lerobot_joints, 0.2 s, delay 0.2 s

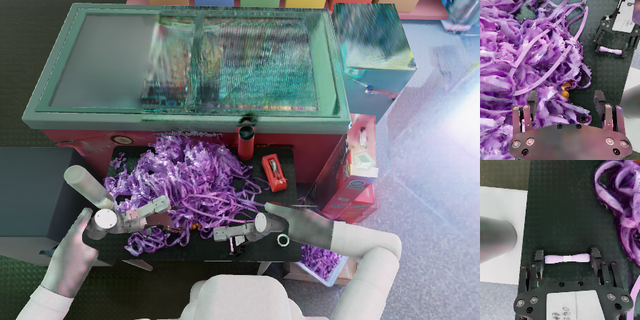R joints 67 37 -95 -109 37 43 34, 291 26 16, -8 49 -87, 99 15 0, 59. L joints 21 74 -14 -118 -41 26 -55, 347 211 152, 29 -71 -65, -93 -37 0, 69. Camera 52 11 1128, 47 -1 -88, 1 -100 1
{"right_j1.pos": 67.3, "right_j2.pos": 37.4, "right_j3.pos": -94.6, "right_j4.pos": -109.4, "right_j5.pos": 36.7, "right_j6.pos": 42.9, "right_j7.pos": 33.6, "right_grip.pos": 84, "left_j1.pos": 21.1, "left_j2.pos": 74.0, "left_j3.pos": -13.7, "left_j4.pos": -117.7, "left_j5.pos": -41.3, "left_j6.pos": 26.5, "left_j7.pos": -54.6, "left_grip.pos": 99}

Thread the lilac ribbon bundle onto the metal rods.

{"right_j1.pos": 70.0, "right_j2.pos": 42.2, "right_j3.pos": -94.3, "right_j4.pos": -111.1, "right_j5.pos": 36.6, "right_j6.pos": 41.3, "right_j7.pos": 37.2, "right_grip.pos": 81, "left_j1.pos": 21.1, "left_j2.pos": 74.0, "left_j3.pos": -13.7, "left_j4.pos": -117.7, "left_j5.pos": -41.3, "left_j6.pos": 26.5, "left_j7.pos": -54.6, "left_grip.pos": 99}
